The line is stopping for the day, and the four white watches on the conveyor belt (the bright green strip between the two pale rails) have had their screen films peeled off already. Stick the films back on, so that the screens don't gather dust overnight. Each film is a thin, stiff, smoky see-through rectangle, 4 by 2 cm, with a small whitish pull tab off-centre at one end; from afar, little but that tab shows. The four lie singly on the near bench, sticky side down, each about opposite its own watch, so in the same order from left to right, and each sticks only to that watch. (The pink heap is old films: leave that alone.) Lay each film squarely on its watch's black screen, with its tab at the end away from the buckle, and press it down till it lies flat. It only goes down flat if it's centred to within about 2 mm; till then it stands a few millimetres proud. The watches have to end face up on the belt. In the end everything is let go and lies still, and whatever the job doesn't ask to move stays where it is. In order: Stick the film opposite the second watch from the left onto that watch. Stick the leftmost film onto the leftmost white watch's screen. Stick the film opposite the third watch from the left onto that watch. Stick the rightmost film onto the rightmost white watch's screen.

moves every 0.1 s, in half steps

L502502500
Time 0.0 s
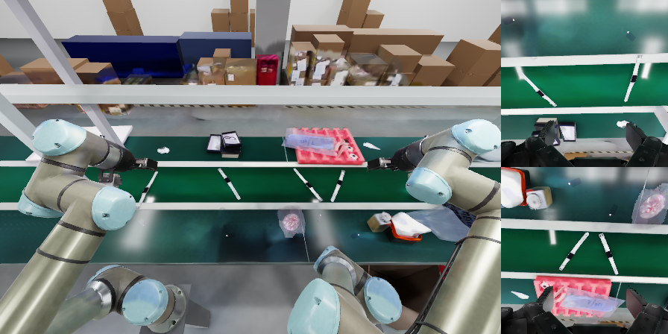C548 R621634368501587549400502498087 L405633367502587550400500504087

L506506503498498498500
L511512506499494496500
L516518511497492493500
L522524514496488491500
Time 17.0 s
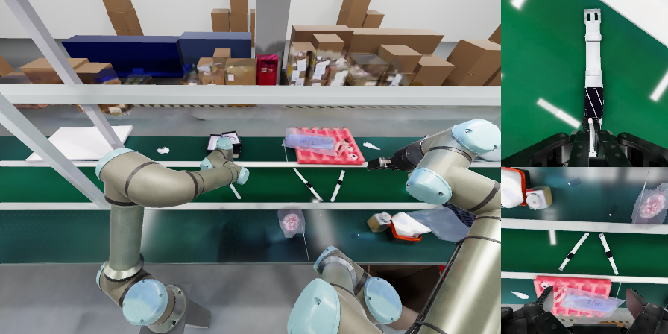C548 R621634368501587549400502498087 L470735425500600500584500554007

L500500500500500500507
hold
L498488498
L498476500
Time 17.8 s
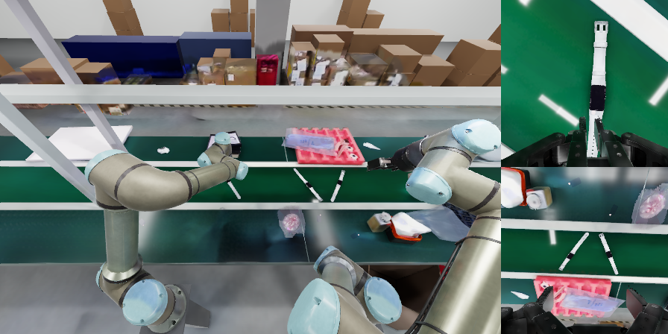C548 R621634368501587549400502498087 L468725424500600500580500561013

L483464493500490500500
L493484497
hold
hold
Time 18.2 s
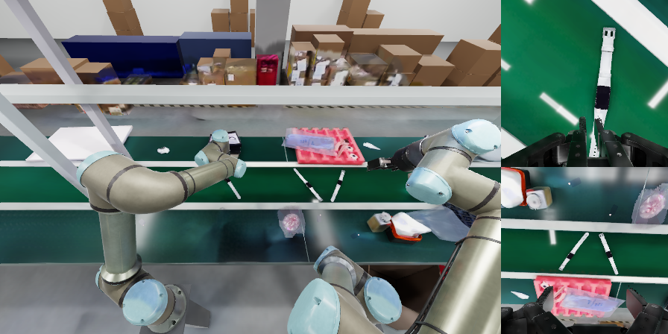C548 R621634368501587549400502498087 L466722423500600499578500563013

hold
L480500498502498500500
L420504491502494500500
L336510475502490500500
L263516449500484500500
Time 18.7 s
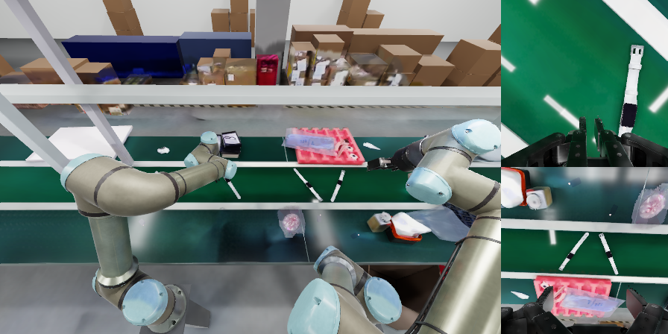C548 R621634368501587549400502498087 L447723420500600500575500566013

L219522412500482500500
L203526369500478500500
L311516403500486500500
L325518382500486500500
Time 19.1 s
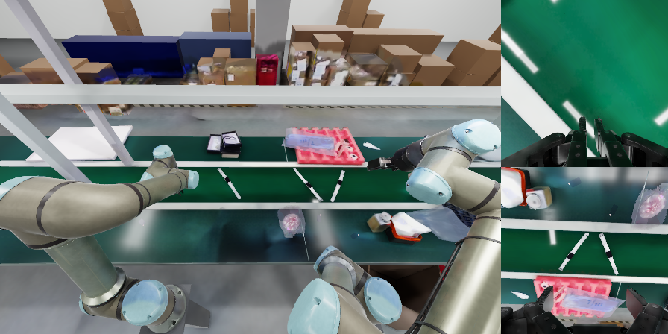C548 R621634368501587549400502498087 L403727401500600499567501574013

L325526351502484500500
L346522365502486500500
L382520370502488500500
L398522363500488500500
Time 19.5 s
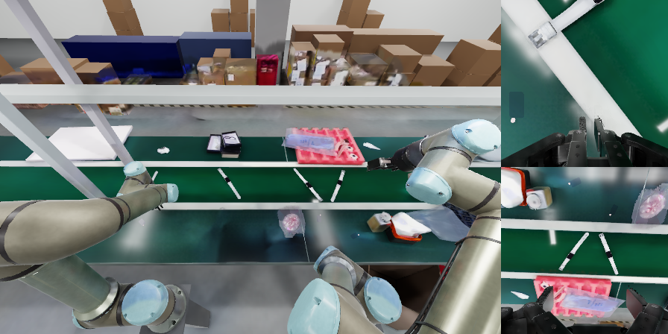C548 R621634368501587549400502498087 L376732376500600500560500580013

L389526335500486500500
L440514397500492500500
L476506455
L494500491
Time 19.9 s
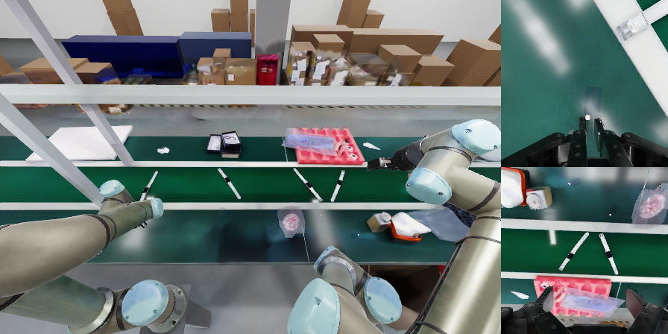C548 R621634368501587549400502498087 L365734358500600499556501583013

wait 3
L498502500
L498504498500504500500
L498504498500508500500
L499504496500506500500
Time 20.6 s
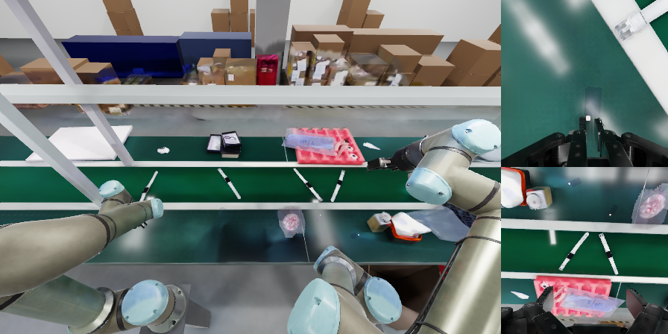C548 R621634368501587549400502498087 L365735358500600500559500581013

L498506498500506500500
L498506498500506500500
L498506498500508500500
L499504496
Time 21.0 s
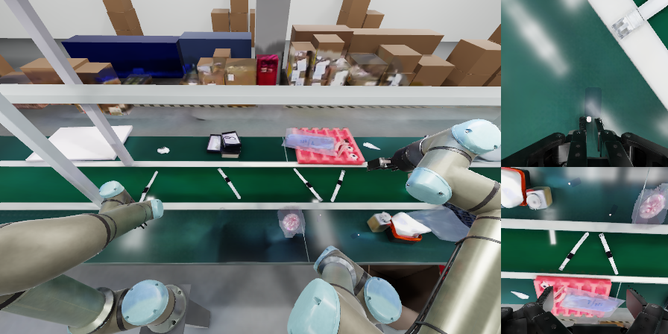C548 R621634368501587549400502498087 L365735358500600500562500579013

L501506496
L500506498
L500504500
hold
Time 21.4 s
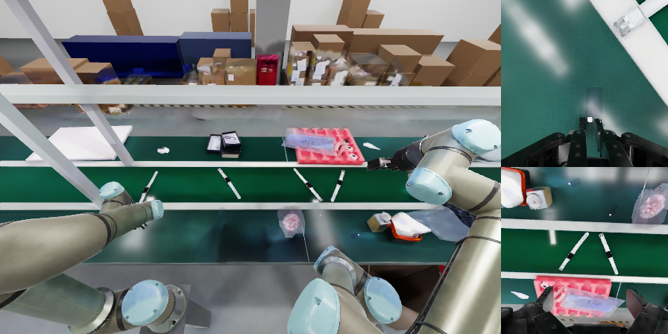C548 R621634368501587549400502498087 L365736358500600500562500579013

hold
L500502500
hold
hold
L500502498
L500504498
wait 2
L500500500
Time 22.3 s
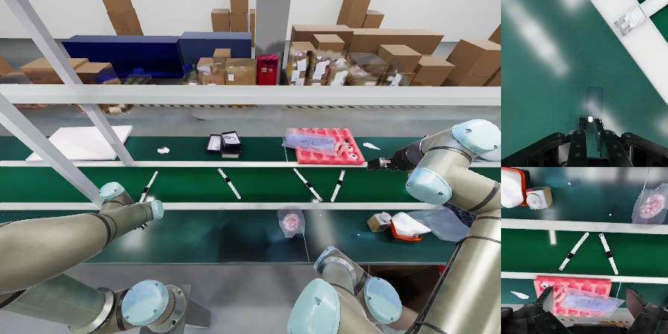C548 R621634368501587549400502498087 L365736357500600500562500579013

L500500500
hold
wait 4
L498500502
L497500504
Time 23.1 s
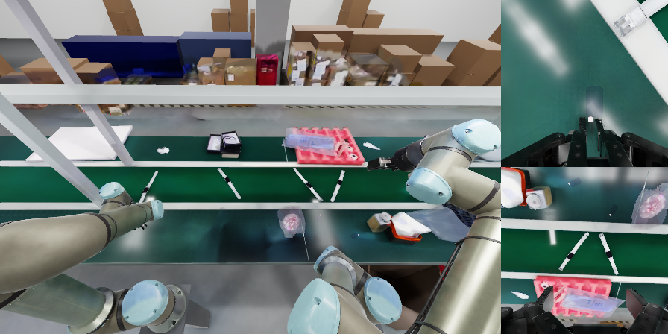C548 R621634368501587549400502498087 L365736357500600500562500579013

hold
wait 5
L500500500500502500500
L500500500500502500494
L500500500500500500494
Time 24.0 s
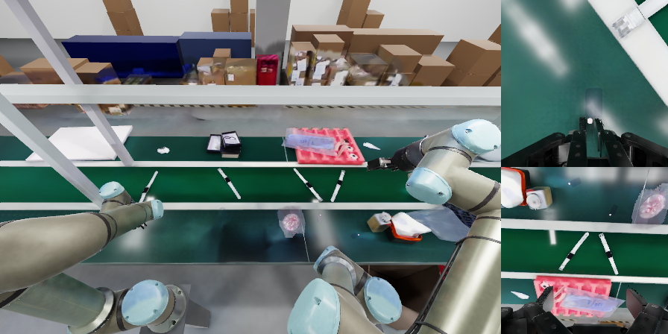C548 R621634368501587549400502498087 L364736358500600500562500578010

L500500500500498500491
hold
L500500500500500500494
L500500500500500500494
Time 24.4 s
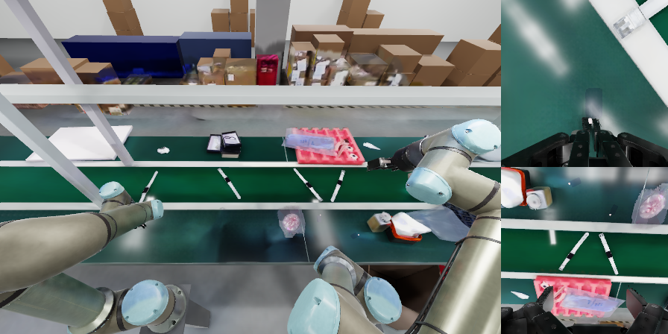C548 R621634368501587549400502498087 L364736358500600500562500579007

L500500500500502500493
hold
L500490500500494500493
L500480500500486500493
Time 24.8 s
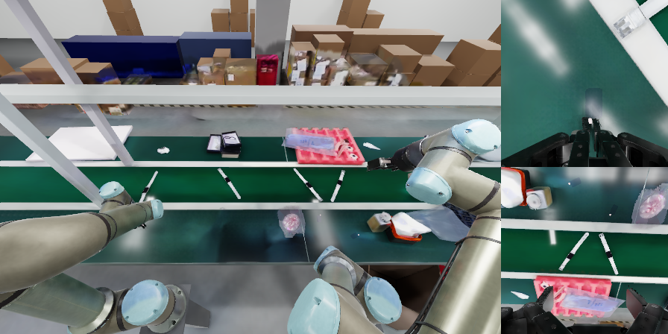C548 R621634368501587549400502498087 L364735358500600500561500580007

L498476512500470500493
L496478522500462500493
L494482529500454500493
L493482527500456500493
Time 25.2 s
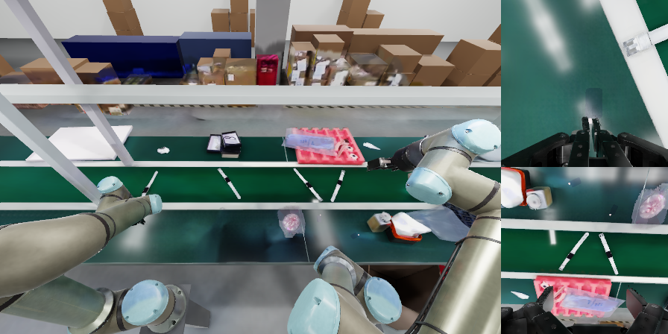C548 R621634368501587549400502498087 L364731361500600500540501592007

L493482527500454500493
L493482527500454500493
L494482529500454500493
L494482529500456500493
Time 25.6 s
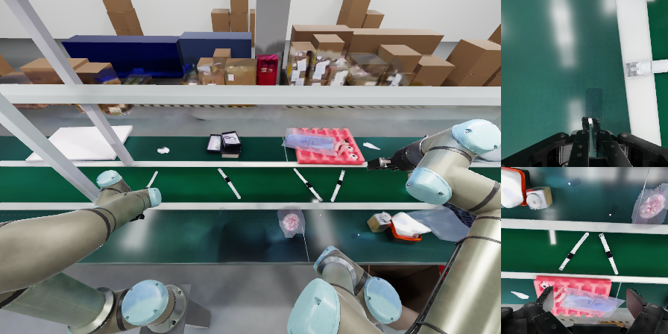C548 R621634368501587549400502498087 L362728367500600499511501599007

L494482529500456500493
L495482528500454500493
L495482528500454500493
L494482529502454500493
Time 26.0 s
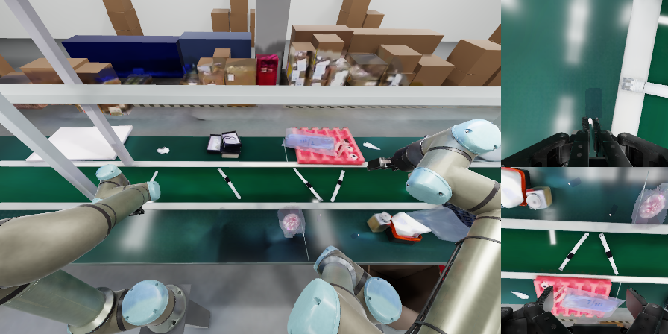C548 R621634368501587549400502498087 L361725372500600500482500598007

L492482529500456500493
L492482529500454500493
L493482527500454500493
L495484528500454500493
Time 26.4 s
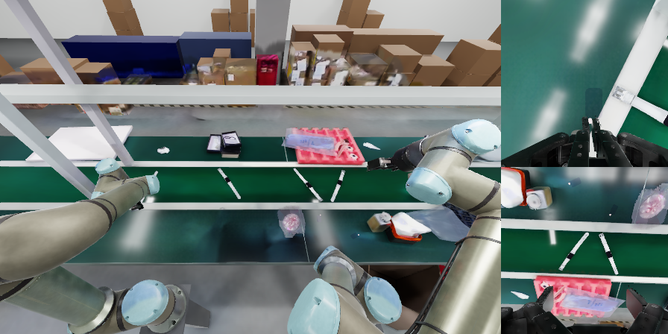C548 R621634368501587549400502498087 L360721377500600500454500589007

L495482528500456500493
L494482529500456500493
L494482529500456500493
L494484529500454500493
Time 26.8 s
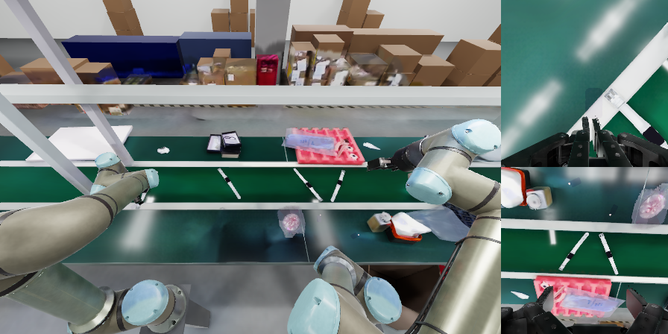C548 R621634368501587549400502498087 L359718382500600500431500572007

L495482528500454500493
L495482528500454500493
L492482529500456500493
L492482529500456500493
